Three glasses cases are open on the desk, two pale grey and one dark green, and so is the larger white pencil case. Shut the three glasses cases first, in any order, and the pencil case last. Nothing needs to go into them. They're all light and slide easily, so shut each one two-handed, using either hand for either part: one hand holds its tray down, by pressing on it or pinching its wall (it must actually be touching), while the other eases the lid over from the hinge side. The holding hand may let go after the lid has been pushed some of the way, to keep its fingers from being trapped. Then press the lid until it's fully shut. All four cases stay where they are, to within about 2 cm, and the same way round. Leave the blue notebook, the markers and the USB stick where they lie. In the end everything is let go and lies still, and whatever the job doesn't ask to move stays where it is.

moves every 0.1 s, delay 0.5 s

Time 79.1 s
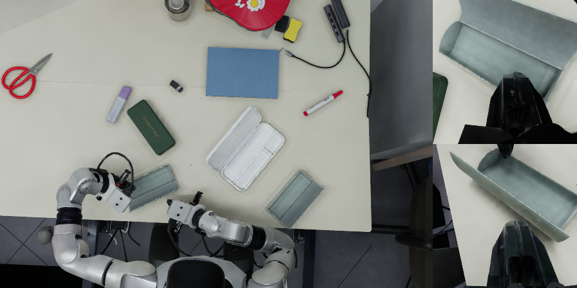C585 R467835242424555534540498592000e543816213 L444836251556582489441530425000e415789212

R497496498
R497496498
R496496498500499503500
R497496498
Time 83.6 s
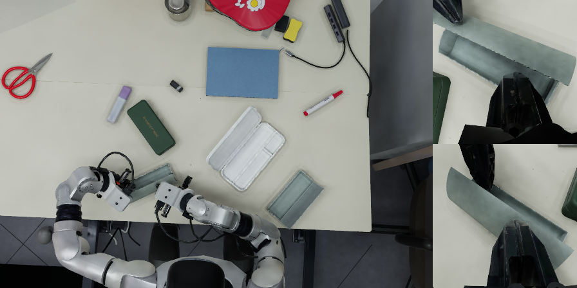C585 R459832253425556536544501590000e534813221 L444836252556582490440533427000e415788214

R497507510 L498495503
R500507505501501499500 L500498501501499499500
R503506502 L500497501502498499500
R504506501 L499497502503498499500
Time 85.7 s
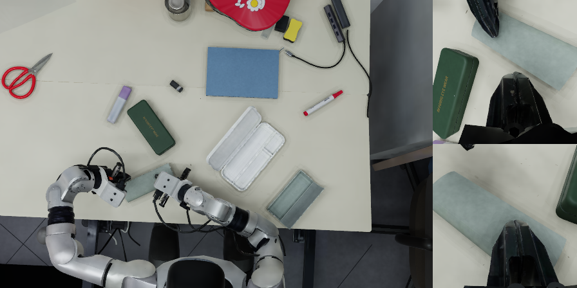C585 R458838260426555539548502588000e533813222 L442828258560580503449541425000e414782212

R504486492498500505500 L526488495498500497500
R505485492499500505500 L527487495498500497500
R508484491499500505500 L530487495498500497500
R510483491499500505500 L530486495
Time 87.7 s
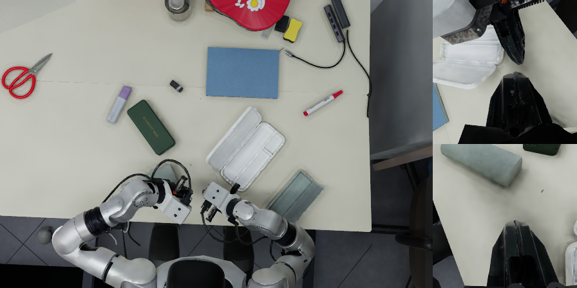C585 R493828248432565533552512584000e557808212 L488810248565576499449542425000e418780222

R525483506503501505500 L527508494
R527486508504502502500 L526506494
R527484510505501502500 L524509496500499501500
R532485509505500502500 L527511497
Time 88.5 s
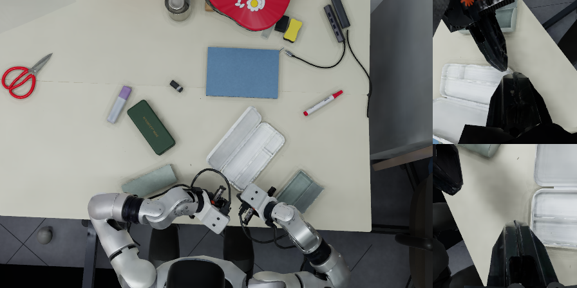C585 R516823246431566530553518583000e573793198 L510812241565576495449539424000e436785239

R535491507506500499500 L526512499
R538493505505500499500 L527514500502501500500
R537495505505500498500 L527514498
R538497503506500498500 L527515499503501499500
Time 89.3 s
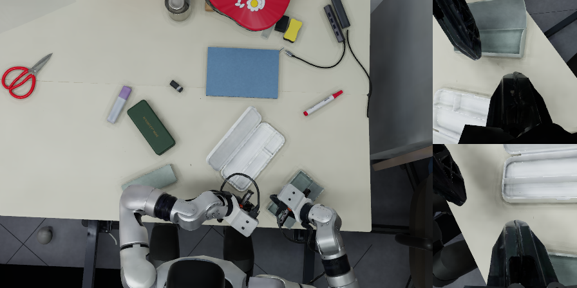C585 R539823245432567530556520580000e576785186 L528821238566575493449537423000e454791243

R533512491504500497500 L527517497502502499500
R523506495504499497500 L518511499502502499500
R517507494503499498500 L515509498502502499500
R513508493503499498500 L514508497502503499500
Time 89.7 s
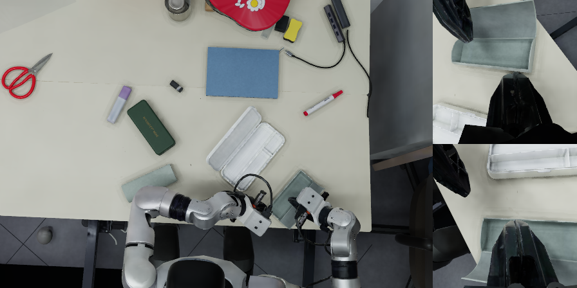C585 R551825243434568531557519580000e575785182 L536827238566575493449538423000e461794242

R512509492503499498500 L515508496502503499500
R511507494503499498500 L514506496502503499500
R509506495503499499500e501495499 L512504495502502499500
R508504496e502493499 L510503495502502499500
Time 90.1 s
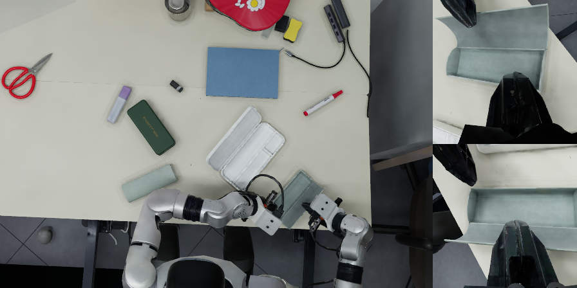C585 R561830240435569533558517580000e574787180 L543832238567574493449539423000e467796240

R506502497 L509502495502502499500
R505500500504500500500 L509502495502503499500
R506500499503500499500 L509502494501503499500
R506501499 L508503495501503499500
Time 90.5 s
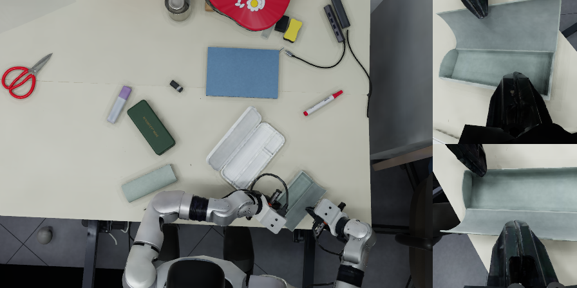C585 R564834236436569533558516580000e574789179 L547836239567574493449539423000e470797239

R506501499 L505503495
R504500499 L503502496
R503499500 L501502497
R503498500 L501502497
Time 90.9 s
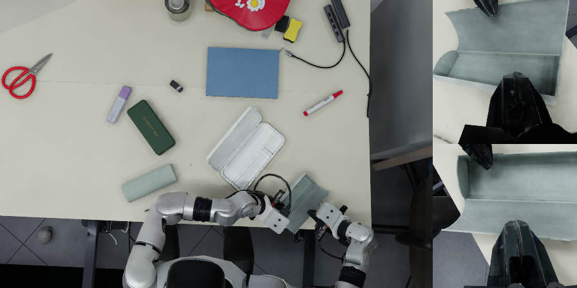C585 R565837235436570533558515580000e574788179 L549837239567574493449540424000e472797238

R504499501 L500502497
R504499500 L500502497
R503498501 L501501497
R502498501 L500501498
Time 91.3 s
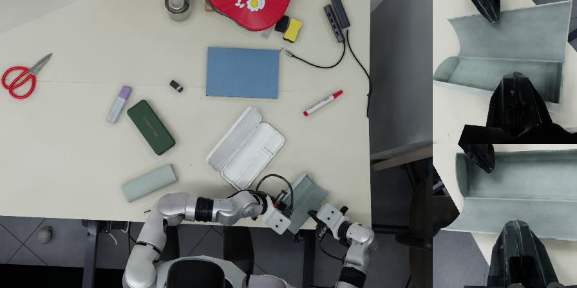C585 R566837234436569534558514580000e574788179 L551837238569572492449540424000e473798238

R501498501
R501499501
R501499501
hold
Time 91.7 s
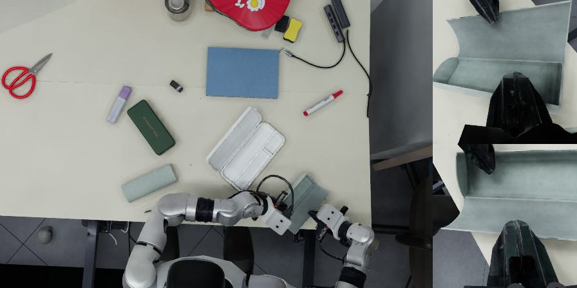C585 R566837234436569534557514581000e574788179 L551837238569572492449541425000e473798237

hold
hold
hold
R501495500
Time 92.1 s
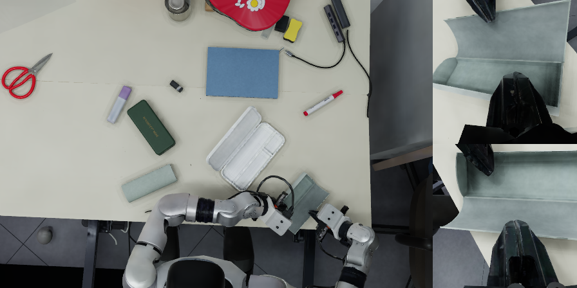C585 R566837234436569534557513581000e574788179 L551837238568573493448541425000e473798237

R501491499
R503489497 L501501499
R503488496 L501502499
R504490496 L501504499
R505492497e502492500 L502506498
R503500498e502495502 L503507497
R500506499 L503507497
R496509502 L504504497
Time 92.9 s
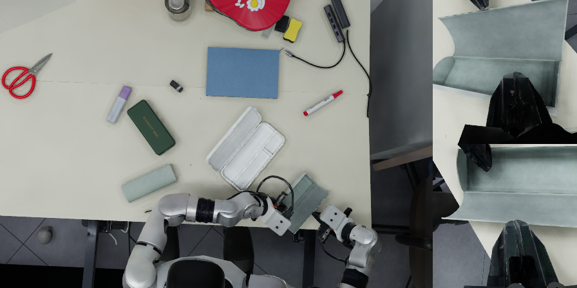C585 R569835233438571533559513580000e574786178 L550838238567574493447540425000e473798237

R494508505 L504502497
R493507505 L504501497
R494506503 L503500497
R494504503 L503499497
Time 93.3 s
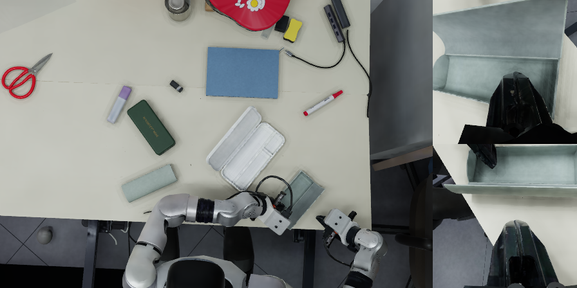C585 R571834231438571533558513580000e574784178 L550841238566575493447540425000e473799237

R492503505 L503499497
R491502506 L503499497
R493501505e501497503 L504498498
R495500503e501496502 L503498499
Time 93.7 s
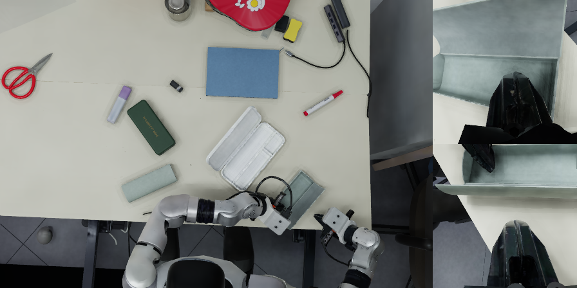C585 R570837232437570534558513580000e574785179 L550843238566575493447540425000e473800236

R496499502 L502499499
R496499502
R497499502
R497499502
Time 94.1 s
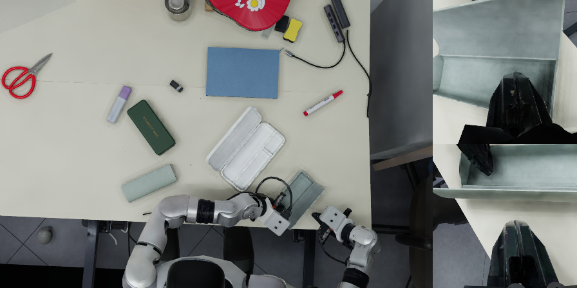C585 R568838233438571534558513580000e574786179 L550843237567574493447540425000e473800236

R497499502
R498499502
R499499501
hold
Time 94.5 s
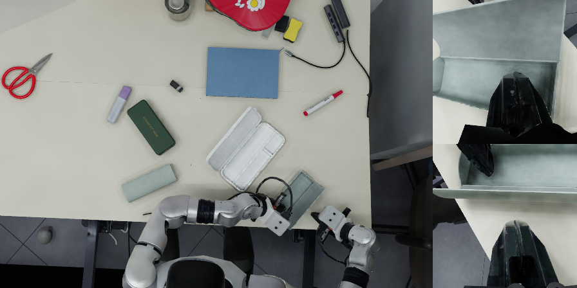C585 R568838233438571533558513580000e575785179 L551843237567574493448541425000e473800236

hold
hold
R497499503 L500502500
R495498504 L500504500
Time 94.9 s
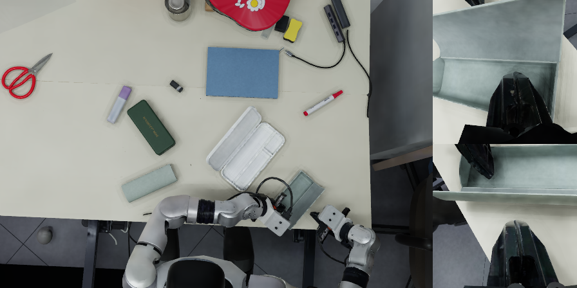C585 R568838233437570534558514580000e575785180 L551843237567573493448541425000e474800236

R494498505 L500506500
R495498504 L500506501
R498499502 L498508501
L496509501
L494510501
L494508502
L493511502
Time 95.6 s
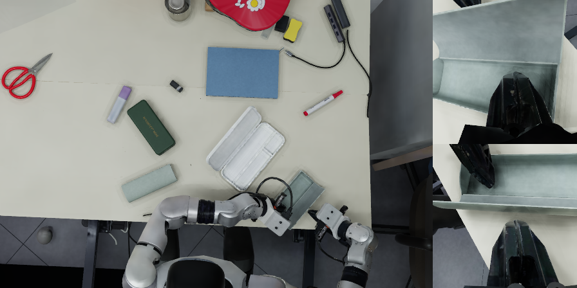C585 R566837235437569534558513581000e575785180 L551843237568573492448541425000e474801235

R500500500 L500500500500500500500
hold
hold
hold
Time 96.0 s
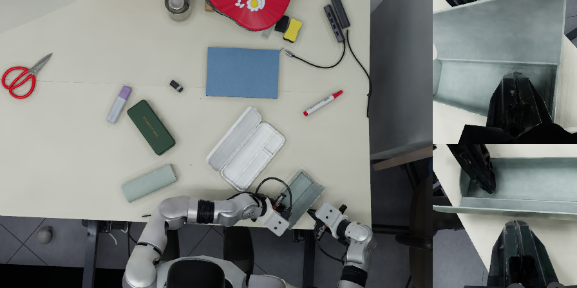C585 R565837235437569534558513581000e575785180 L551844237570571492448542425000e473801235

R492492507 L498503501
R484485515 L497504501
R478483521501501500500 L497504501
R475486523 L497504501
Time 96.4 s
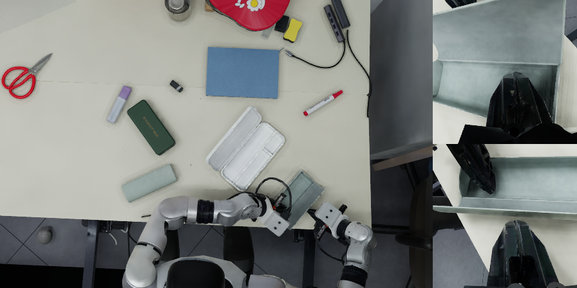C585 R565837235437570534558513581000e575784180 L552844237570571492449543426000e473802235

R482492516 L498502501
R490497509501502500500 L499499500
R497501502 L496489503
R498500502 L492479505
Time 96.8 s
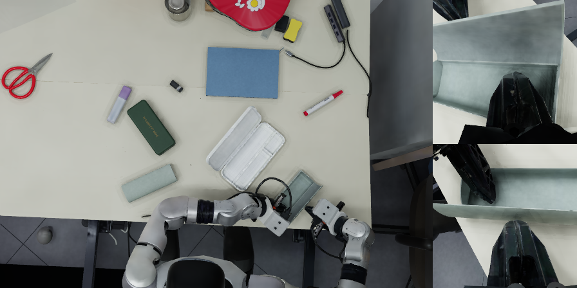C585 R562834238437570533558514581000e576783181 L552844237570571492449543426000e473802235

R499500501501502500500 L485471510499501501500
R498500502 L478472514497501502500
R498500502 L477475515496500502500
R496503505 L476477515496501501500
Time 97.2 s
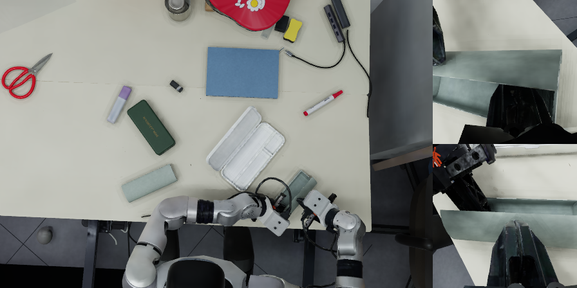C585 R557832243438570535559512580000e576781183 L551844237570571492449542425000e472801236

R494505507 L477478515496501501500
R493508507 L478479516497501501500
R495507503 L487484509
R494509504500501499500 L489486507498501501500
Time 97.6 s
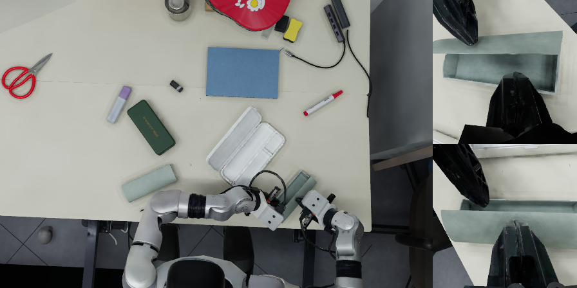C585 R556832243438570536560512579000e576781183 L545836242568573492448540425000e467797239

R493511506 L489488508497501502500
R492511507 L489488510497500502500
R496509504 L493491507
R500509499 L496493506
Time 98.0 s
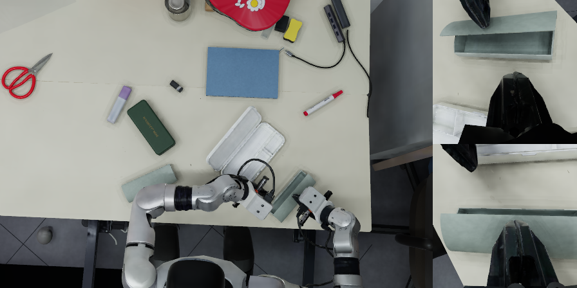C585 R554833246438569537561512579000e576783184 L537830247566574489447535423000e460793242

R503508496 L498495504499500500500
R504508495 L499495504
R504508495501501499500 L499495504499500501500
R504508495 L499495504
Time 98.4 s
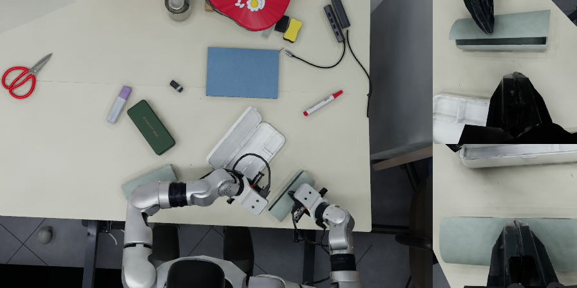C585 R551836248438568538561512578000e576785186 L533827249564576485445531423000e458791243

R504509494 L499496504499499501500
R504509494 L500496504
R504508495498500498500 L500496504
R504508495497501498500 L500497504
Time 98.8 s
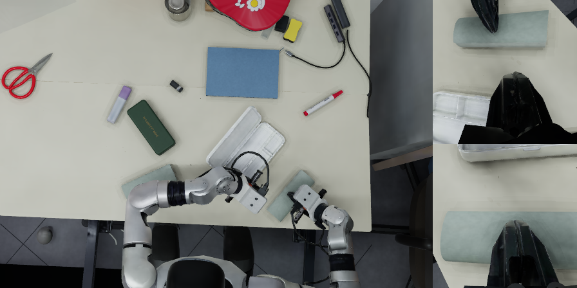C585 R552838247438569538562512578000e575786185 L532827249563576484444530423000e457790244

R504508494497501498500 L500498503
R503508495497501498500 L500499502
R504508495497501498500
R504508494497501498500
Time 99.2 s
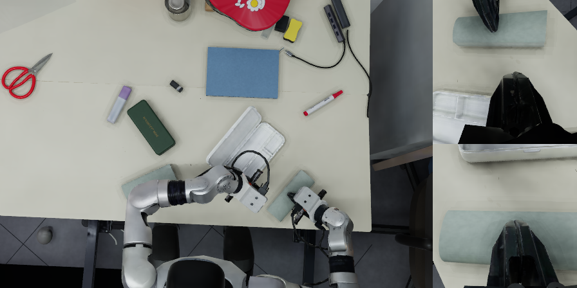C585 R552838247437567540561510578000e575787184 L532826249562577483444528422000e458790244

R504508495497501498500
R504508495497501498500
R502499497497501498500
R499489500497501498500
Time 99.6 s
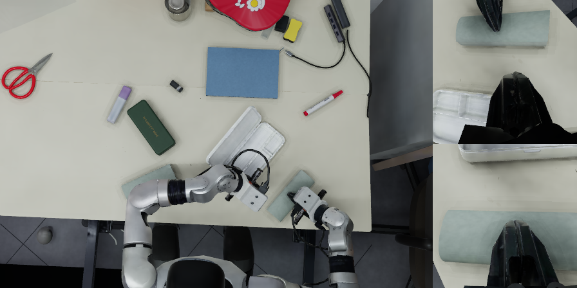C585 R552838247437567540561510579000e575787184 L532826250562576483444528422000e458789244

R494487505497501498500 L485500500
R488486511 L470501499500499502500
R488492511 L469502497
R488495509501501500500 L470503494498500501500
R487496510 L467504497498499501500
R486495510 L464504499
R484496511501500499500 L466504499499501501500
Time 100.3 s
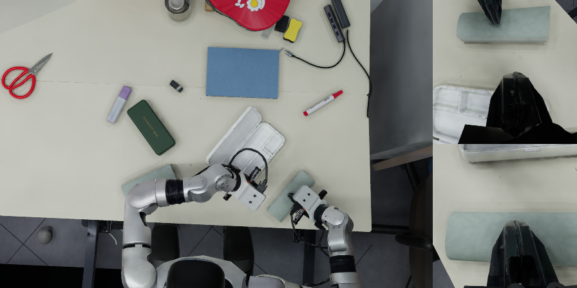C585 R551836247440570538562511578000e576785185 L529826251562577485445528421000e455789244

R482498510 L465505501
R482498510 L466506503499501501500
R481501509 L467507507
R480502509500500499500 L467507511499501501500
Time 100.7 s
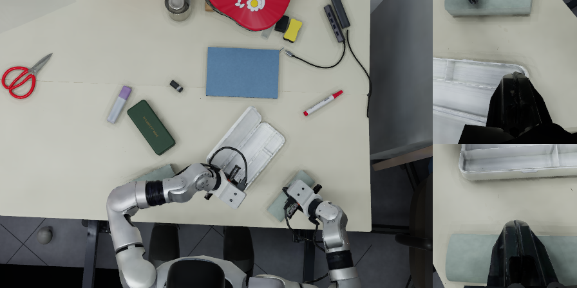C585 R547834251440570540563510577000e576785188 L516827252560578486447526419000e444789242

R481503508 L469508513
R481505507 L471508518499500502500
R479507507500499499500 L472509524498500502500
R481507506 L476509523
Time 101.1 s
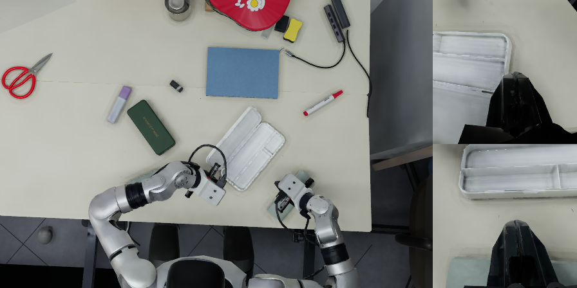C585 R541832255441570540563509577000e576786192 L503828253559579485447524419000e434788237

R481508505 L487507526498500502500
R483509506501499498500 L498505526
R483508506502499498500 L502504527498500502500
R490505504502499497500 L498504518
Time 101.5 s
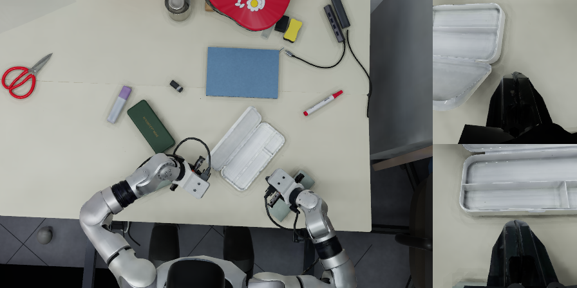C585 R535833258441570540563508577000e575790196 L493830259558580484446523419000e430787234

R491503504502499498500 L502502511
R491502505502499498500 L506500507499500502500
R490503505 L510499506
R492503504 L507500506
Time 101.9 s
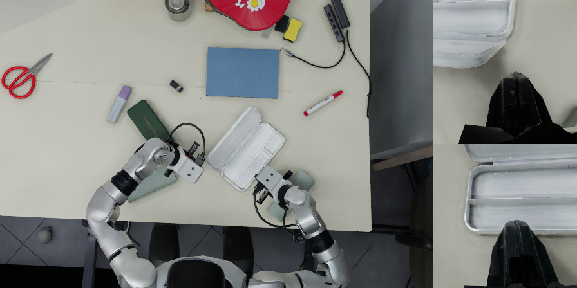C585 R528836260441570539562509578000e573793200 L490832266557580482445521419000e433788237

R493502504 L505502505
R494500504502499499500 L505501504499500502500
R494500505502498499500 L505501503
R494500505503499499500 L505501503
